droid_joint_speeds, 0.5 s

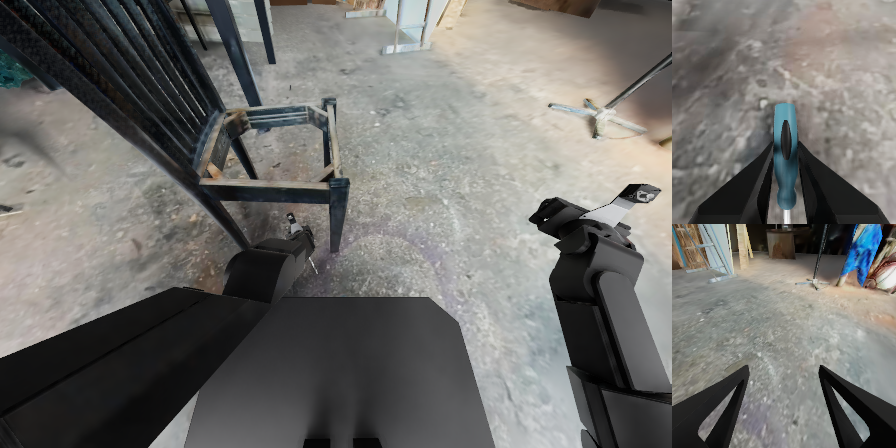R joints 15 32 -17 -114 -25 -33 38, 461 -517 421, 77 -54 -34, -57 -82 0, 79. L joints 34 8 -7 5 31 23 8, 603 174 18, 58 28 -77, 47 -88 3, 26. Torso joints 320. Base. Camera 218 23 768, 50 -2 -86, 0 -100 2

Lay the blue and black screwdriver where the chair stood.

[0.00, 0.00, 0.00, 0.00, 0.00, 0.00, 0.00, 0.20, -0.43, -0.03, -0.16, 0.97, -0.23, 0.34, -0.66, 1.00, 0.000, 0.000, 0.000, -0.002]
